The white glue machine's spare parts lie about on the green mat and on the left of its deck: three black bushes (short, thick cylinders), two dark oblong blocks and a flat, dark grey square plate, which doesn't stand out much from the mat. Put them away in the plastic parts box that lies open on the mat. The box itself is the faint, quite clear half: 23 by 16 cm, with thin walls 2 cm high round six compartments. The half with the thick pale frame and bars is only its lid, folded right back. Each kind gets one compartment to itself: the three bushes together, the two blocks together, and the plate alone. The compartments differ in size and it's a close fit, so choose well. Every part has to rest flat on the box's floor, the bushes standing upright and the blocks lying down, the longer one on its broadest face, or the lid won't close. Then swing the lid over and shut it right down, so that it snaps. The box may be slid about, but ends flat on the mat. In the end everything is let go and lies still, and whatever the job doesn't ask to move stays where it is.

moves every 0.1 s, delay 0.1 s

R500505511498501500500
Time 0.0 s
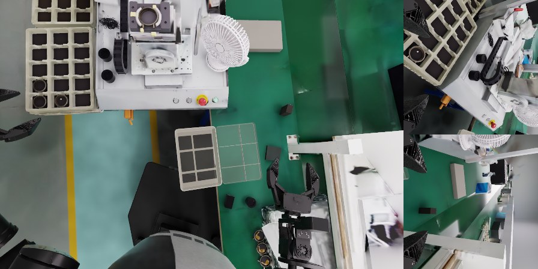C584 R582668248519528594598499481093e551640103 L391666286563556553565498424092e398648183

R500509521496501500500
R498512541493502500491e530533543
R499517554491503500491e535541564
R496513564492502500485
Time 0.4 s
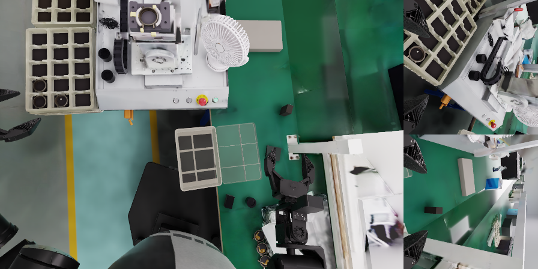C584 R583676257523539589597497477090e556648115 L391666286563556553565498424092e398648183

R497515566491503500489
R496515567490502500486
R497516566489501500490e514510590
R501515560485496500487e528496589
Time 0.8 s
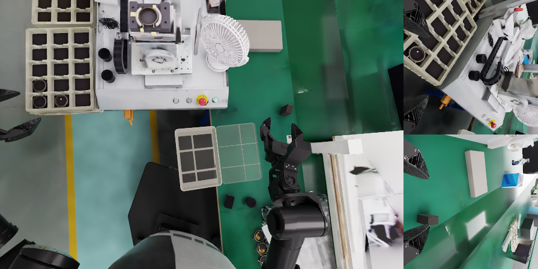C584 R581685282526553580596493474074e562660149 L391666286563556553565498424092e398648183

R505517553480490499491
R512510540480486498491
R512507528481483499495
R516505517481482497495
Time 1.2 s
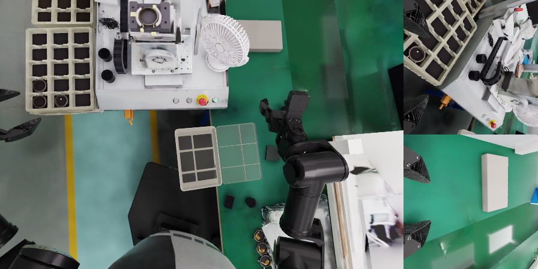C584 R581694299513575565599488493063e575652182 L391666286563556553565498424092e398648183

R516505511480481496500
R515504506481481494500e542438542
R517504502481481493500
R520503498482481491500
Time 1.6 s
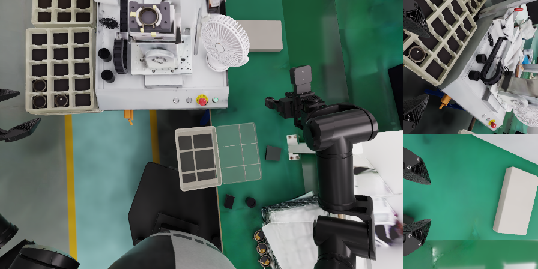C584 R584698302501590544596487525059e591631201 L391666286563556553565498424092e398648183

R520502497483480490500
R519503494483480489500
R520503492483480488500
R518502492484479487500
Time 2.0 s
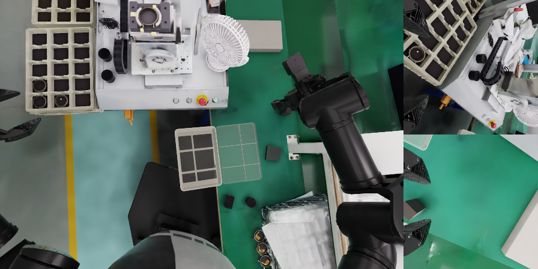C584 R589700300502598520582487555059e592612214 L391666286563556553565498424092e398648183

R519502491485480486500
R517503491486480486500
R516502491487480485500
R516502490488480484500
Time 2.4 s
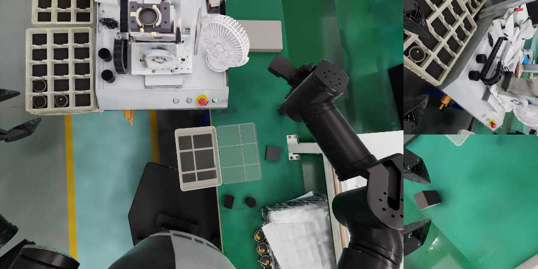C584 R595701297517599502559488580059e585605221 L391666286563556553565498424092e398648183

R514503491489480484500
R511503493491484487500
R507502495494488490500
R504500497498494495500
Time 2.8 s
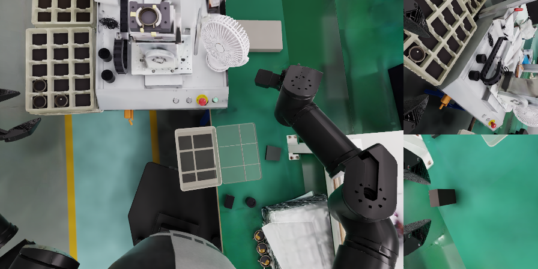C584 R600702294537593495535491593059e581605224 L391666286563556553565498424092e398648183

hold
hold
hold
hold
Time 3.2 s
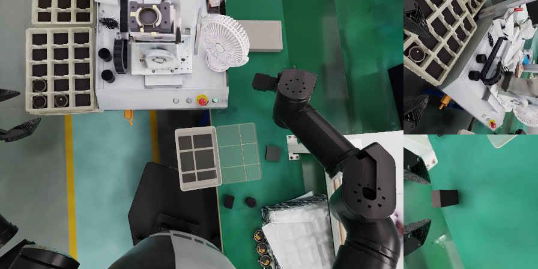C584 R601702293539592496532491594059e581605224 L391666286563556553565498424092e398648183

hold
R500511499
R500521497500499500500
R497529496
R497529498
R498521499
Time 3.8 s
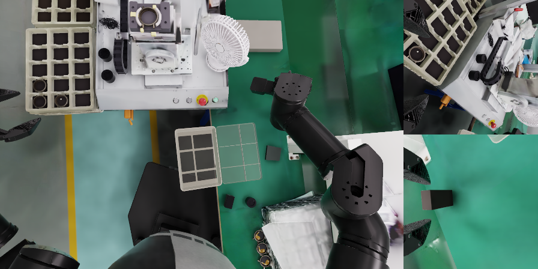C584 R601710293540592496531491595059e578609223 L391666286563556553565498424092e398648183

R499514498
R499506500500500500462
R498503499499500500462
R498501500500500500470
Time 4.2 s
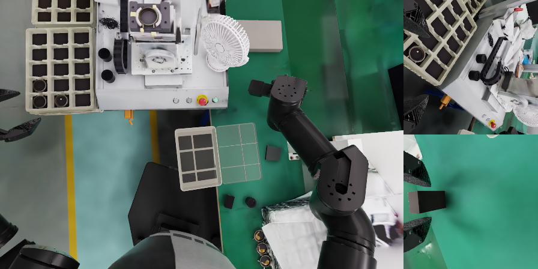C584 R601714292540592496531491595043e575613223 L391666286563556553565498424092e398648183

R498501500500499500487
R498501499500499500487
R499501499500500500487
hold
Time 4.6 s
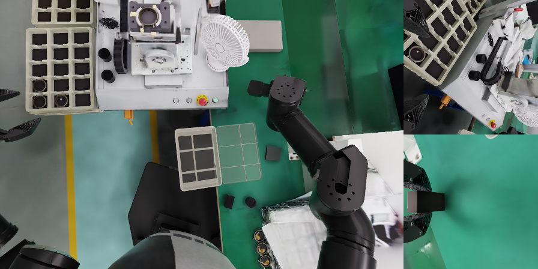C584 R601714292540592496531491595034e575613223 L391666286563556553565498424092e398648183

hold
hold
hold
R499490501500501501490
R498480502501502502490
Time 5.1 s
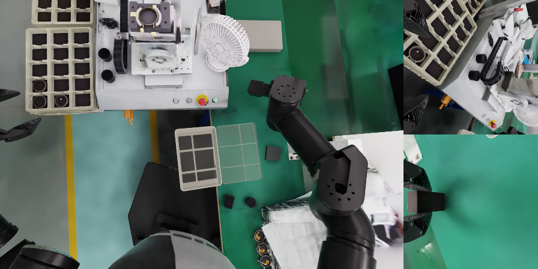C584 R601714292540592496531491595034e576612223 L391666286563556553565498424092e398648183

R498479509508508507490
R496486513513514512490
R495493514515517514490
R493496515517518514490
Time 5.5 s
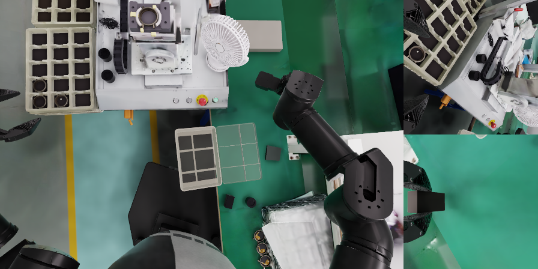C584 R599709295528596502545485588034e583609221 L391666286563556553565498424092e398648183

R492498513517518513490
R491498513518519512490
R490498513518519510490
R490498511518519509490
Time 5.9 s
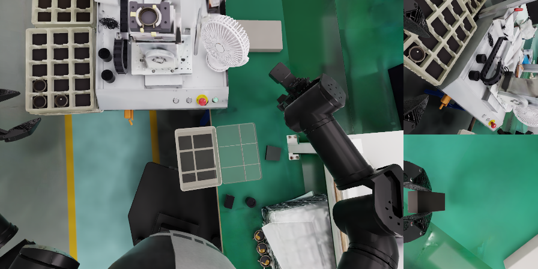C584 R596708301515596522570474567034e591613214 L391666286563556553565498424092e398648183

R487497511519519509490e505537473
R487497510519520509490e498542472
R482498508519520509490
R480497507519520508490
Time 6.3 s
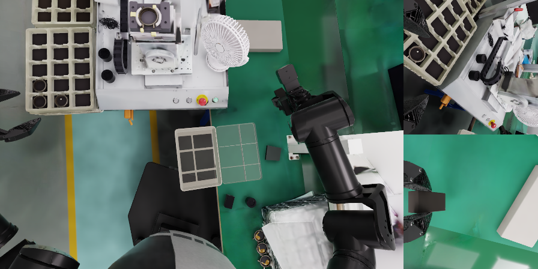C584 R592706306515589544588468536034e592628204 L391666286563556553565498424092e398648183

R466495502519518510490
R457494496519517512490
R454497476517510512490
R455502457515504512490
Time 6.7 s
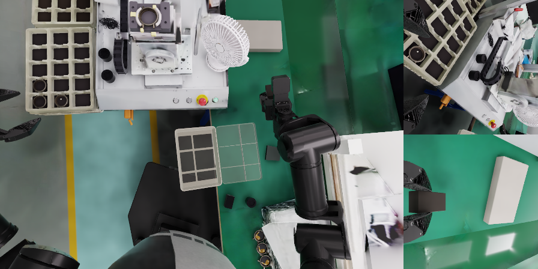C584 R578703306516576563597475505034e583646188 L391666286563556553565498424092e398648183

R462507445513500509490
R464509442512498508490
R466510440511497507490
R467512439510497506490
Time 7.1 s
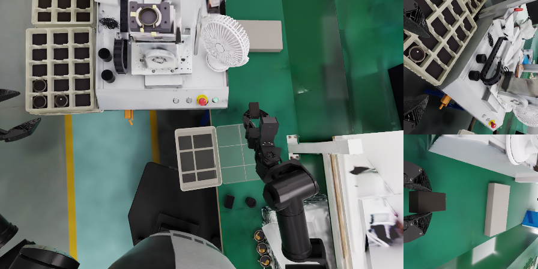C584 R562703287507562578599488501034e580655158 L391666286563556553565498424092e398648183

R466513437509496506490
R465514437509495506490
R468514437508494505490
R468515437508494504490
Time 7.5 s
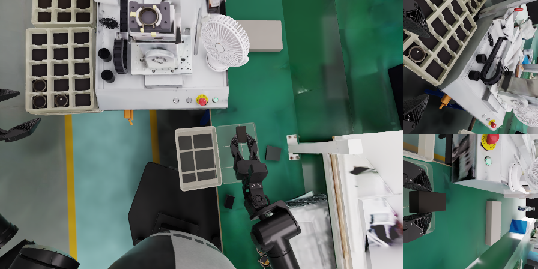C584 R549705264497548588600496505034e580650130 L391666286563556553565498424092e398648183

R476515449506496503490
R481515460503496502490
R492507481
R498504493
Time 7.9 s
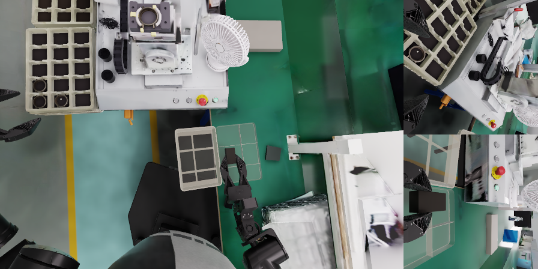C584 R541709247490539591599500511034e580643117 L391666286563556553565498424092e398648183

hold
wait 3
R498503500492501499490
R495506499484501498490
R496500504487501499490
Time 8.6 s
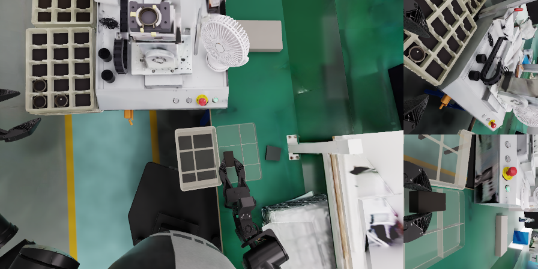C584 R540712244491549587599499511034e581643117 L391666286563556553565498424092e398648183

R499500506490500499490
R500505504494500500490
R501503505
R501506501
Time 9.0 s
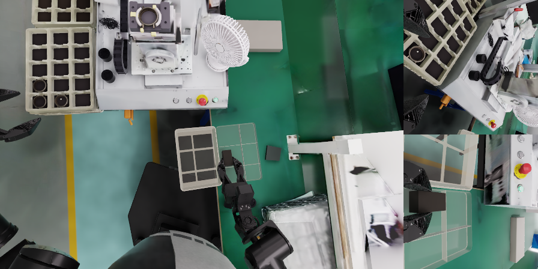C584 R539714245492560580599500511034e581645121 L391666286563556553565498424092e398648183

R500506500
R499502501501500500514
R499501501500500500510
R499501500500500500507
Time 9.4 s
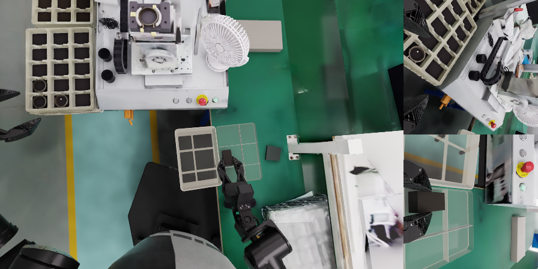C584 R540715245492559580599500510038e581645121 L391666286563556553565498424092e398648183

hold
hold
hold
hold
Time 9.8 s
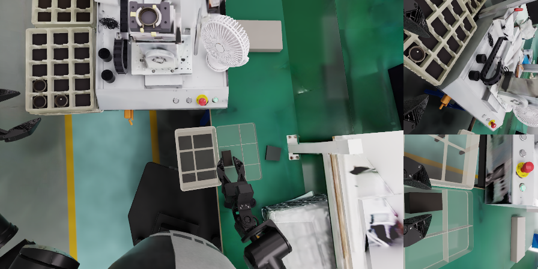C584 R539715245492559580599500511042e581645121 L391666286563556553565498424092e398648183

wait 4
R500490499
R500479497499501500500
R502478477498507500500
R502483458496511500500
R499497440492513501500
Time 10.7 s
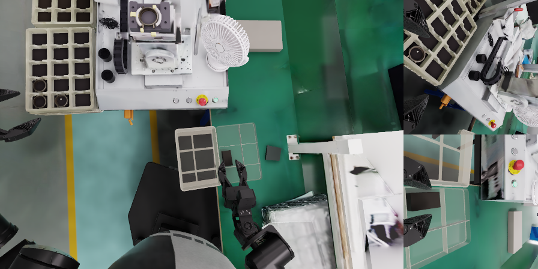C584 R540709240498561579600499503042e580642116 L391666286563556553565498424092e398648183

R500501438493515501500
R499504436492515502500
R498505436492514502500
R499503451494511502500e482472472
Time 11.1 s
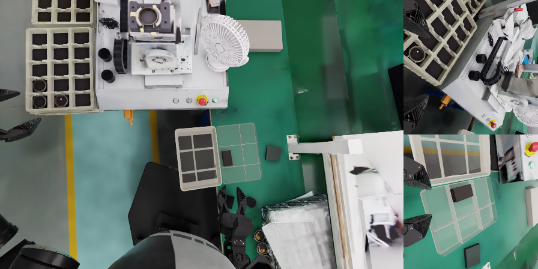C584 R542708216514568572598499482042e575631102 L391666286563556553565498424092e398648183

R497504462495508502500e484478479
R500501482498504501500
R500501494
hold
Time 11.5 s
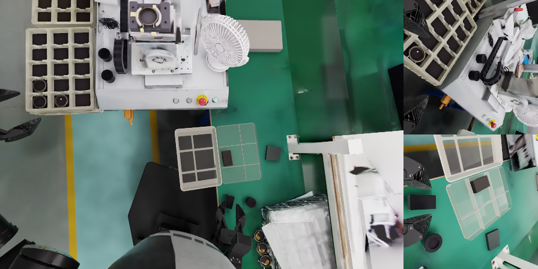C584 R541709204519572567596500473042e571624094 L391666286563556553565498424092e398648183

hold
R500505499500501500500
R500511499
R499515499
R500515500
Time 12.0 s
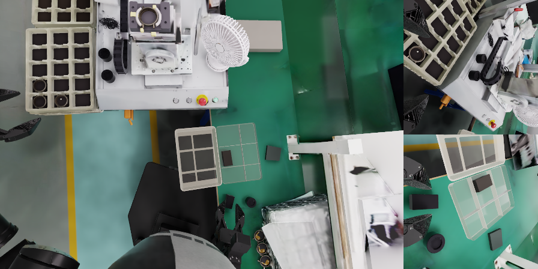C584 R541712203519572567596500472042e570624095 L391666286563556553565498424092e398648183

R500511500
R500507501
R500503502500501500472
R500500501500501500472
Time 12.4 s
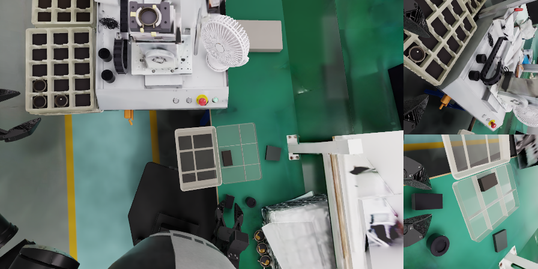C584 R541716203520572567596500472040e569626095 L391666286563556553565498424092e398648183

R500500500500500500479
R500500500500500500488
R500500500500500500488
R500500500500500500488
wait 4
R500490500
R500480501
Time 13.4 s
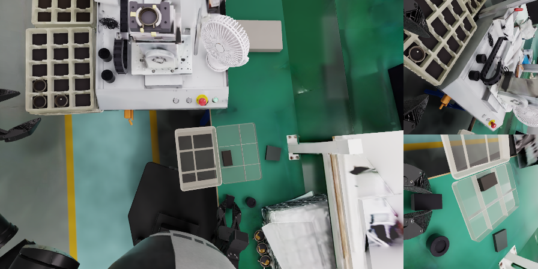C584 R541716203520572566596500471028e569626095 L391666286563556553565498424092e398648183

R503471516500497500490
R506469529500493500490
R513476549503490500490
R515488559503488499490
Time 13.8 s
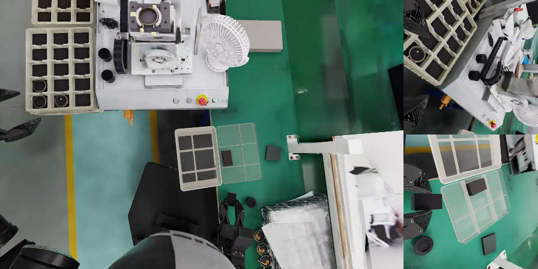C584 R542707210514574566598500479028e573628098 L391666286563556553565498424092e398648183

R518493564503488498490
R517493567503488499490
R518495565502488499490
R518495564503488499490
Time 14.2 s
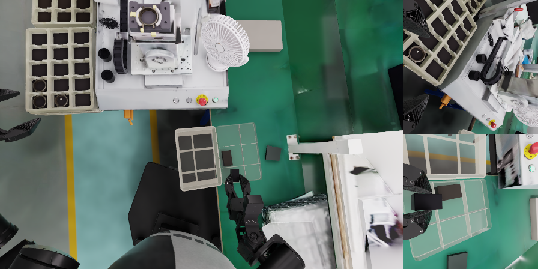C584 R546707232501574568600501498028e579641114 L391666286563556553565498424092e398648183

R515494551503491499490e511519542
R512496536502494499490e507512531
R505497519
R503499507
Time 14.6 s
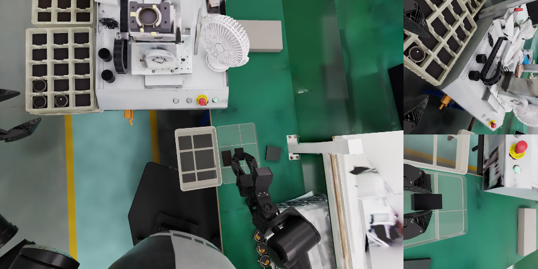C584 R550705250493572569600500510028e583648129 L391666286563556553565498424092e398648183

hold
hold
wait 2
R500506501
R501512501
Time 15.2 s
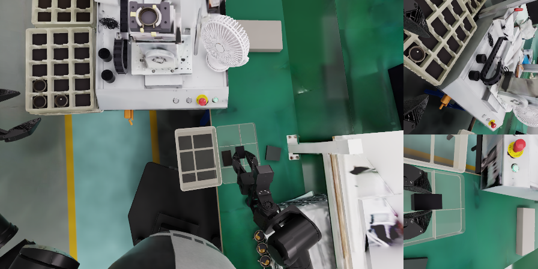C584 R550706251493572569599500510028e584649130 L391666286563556553565498424092e398648183

R501517499
R500517499
R499515498
R500513498
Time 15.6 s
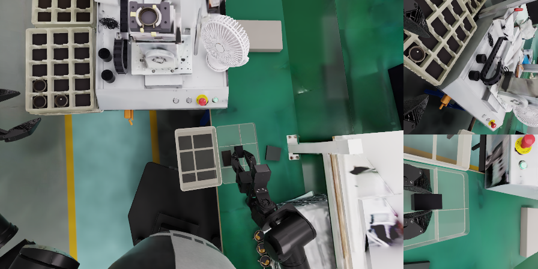C584 R550712251493572570599500510028e584649130 L391666286563556553565498424092e398648183

R500509499
R500507499
R500503500499500500514
R500501500500500500507
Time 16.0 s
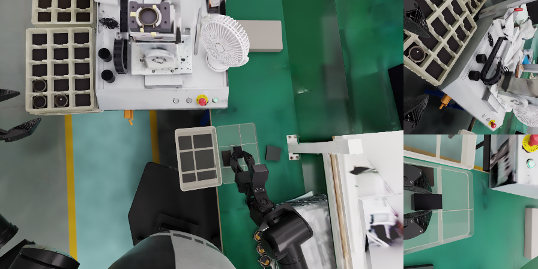C584 R550715251493572569599500510028e583649130 L391666286563556553565498424092e398648183

hold
hold
R500502498
R500501499
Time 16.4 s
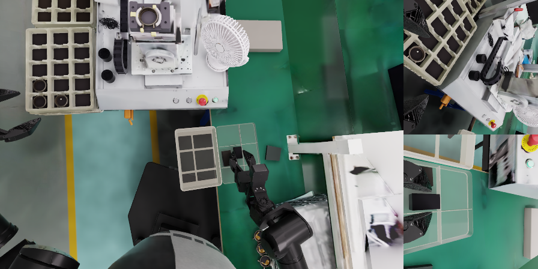C584 R550715251493572569599500510035e583649130 L391666286563556553565498424092e398648183

R500501499
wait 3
R501491499 L511502506499501501495
R501482498 L522504512499501502495
R506479482499506500500 L541506522498502504487e494496504
R510484463498512499500 L554509529497503505489e491495510
R510495448497515500508 L562512529496506506482
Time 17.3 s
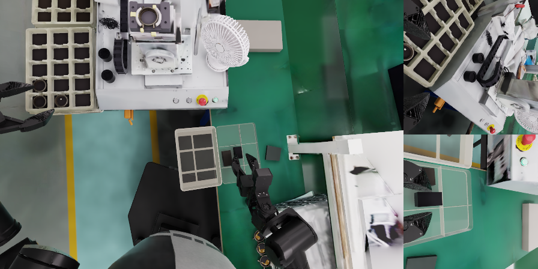C584 R553709246498573569600499504035e582646125 L401668293561560552565499424085e397648185

R510501444496516501508 L563511530496505505486
R511506440495517502512 L563509531496505505481
R511505441496517502508 L563509532497505505487
R511506441496516501510 L550507525498504504487
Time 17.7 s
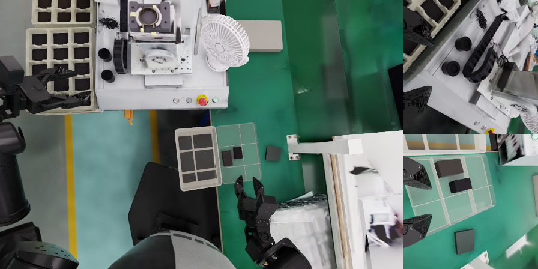C584 R558709224513575565598500481044e575636106 L425673306558568545562499421065e396648196

R511505443496516501507 L539505518498503503492
R508504455496512501507e477468473 L519502510499501502495
R506503466497509501500e482476482 L507500503
R504500484499505501500
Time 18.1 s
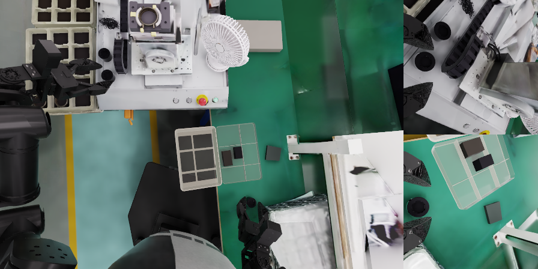C584 R562711205524578558593500463053e567623093 L438675312557571542559499419055e398647206

R501501494
hold
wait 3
L497505503
L494511505
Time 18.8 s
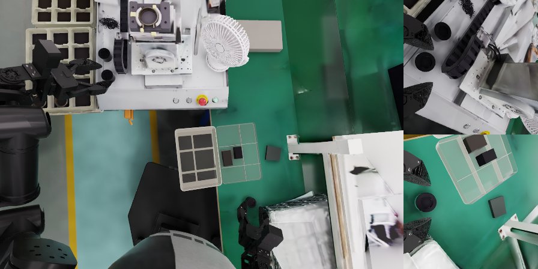C584 R562711202525579556592500460054e565620091 L437675312557571542559500419055e398647206

L496514503
L500515501
L502512499
L501509498
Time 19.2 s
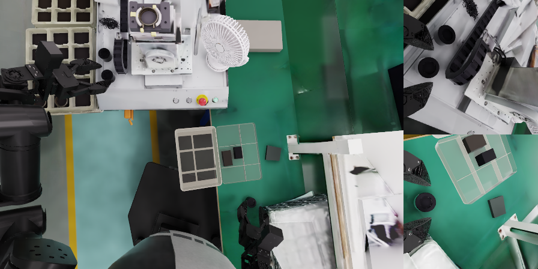C584 R563711202525579556592500460054e565620091 L436680314557571542559500420055e398648206

L501504499500501500469
L501502499500500500469
L501501498500500500477
L501501498499500500488
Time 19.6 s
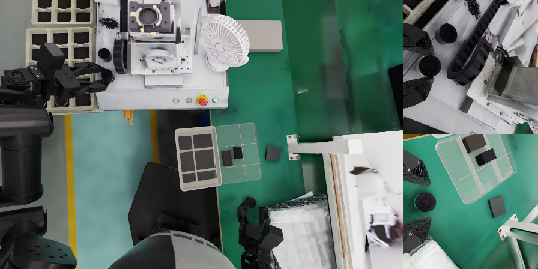C584 R563711202525579556592500460054e565620091 L436681314557571542559501419037e399648205

L501501499499500500488
L501501499500500500488
hold
hold
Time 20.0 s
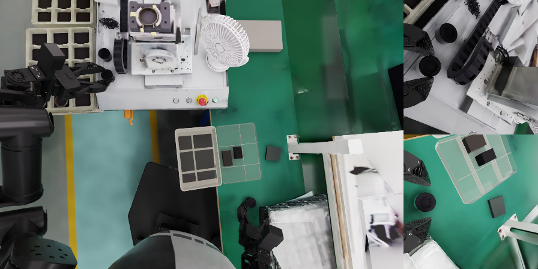C584 R563711202525579556592500460054e565620091 L436681314557571542559500419037e399648205

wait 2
L500490497
L500479494
L503476474501502500490
L505481453501504500490
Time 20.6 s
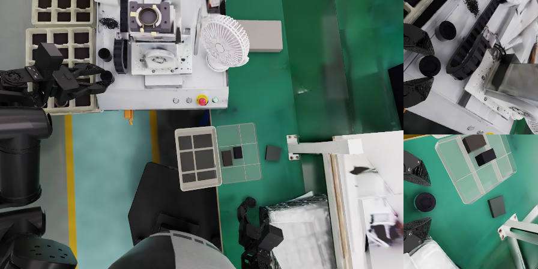C584 R563711202525579556592500460054e565620091 L437677310557571541559499419037e398648203

L515492441500504500490
L522497442501504500490
L540502452501505500490
L551506464501504500490
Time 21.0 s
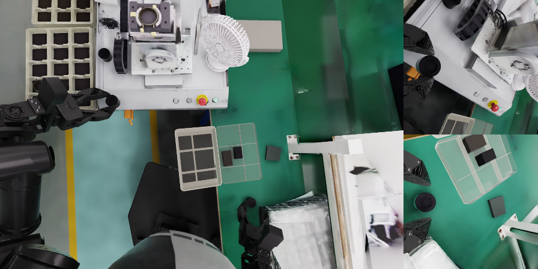C584 R563711202525579556592500460054e565620091 L444675288559571538554500416037e398649188

L564507475500505500490
L567509482500505499490
L570507488501506499490
L570508489500506499490
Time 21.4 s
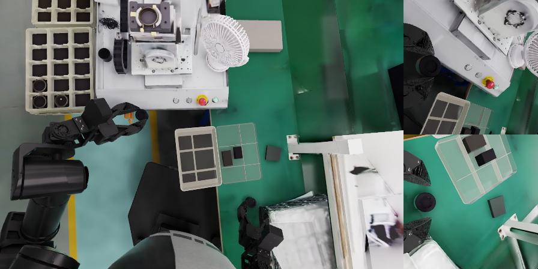C584 R563711202525579556592500460054e565620091 L468679280560571536551500414037e404652186

L571506490501506499490
L570507490501505499490
L570508489500505499490
L570508489500505499490
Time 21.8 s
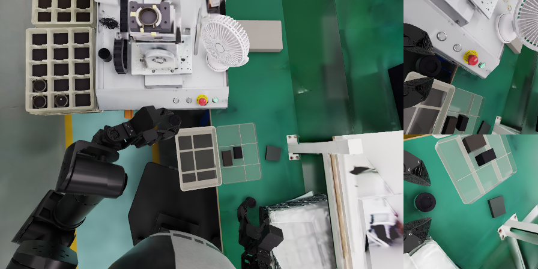C584 R563711202525579556592500460054e565620091 L495683276562571532546500411037e414657195

L569510490500505499490
L568513490500505499490
L565519492500505500490e547507503
L564524493501504500490e546505499
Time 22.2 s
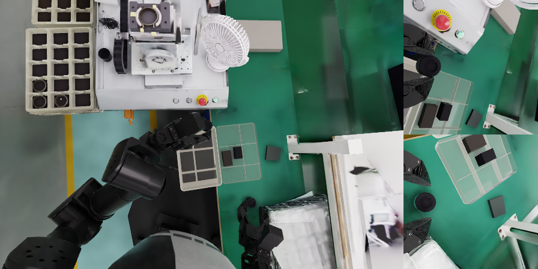C584 R563711202525579556592500460054e565620091 L521689273564571529541500409037e430661202

L560532493500504499490
L553537496500504500490
L536534500
L526527500
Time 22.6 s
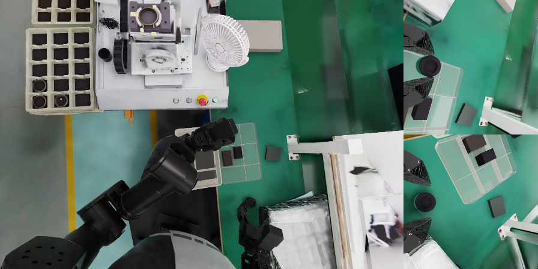C584 R563711202525579556592500460054e565620091 L543703271566571526536500407037e444662201

L512514502e502499508
L503503502e496499510
L498498506
L500497504
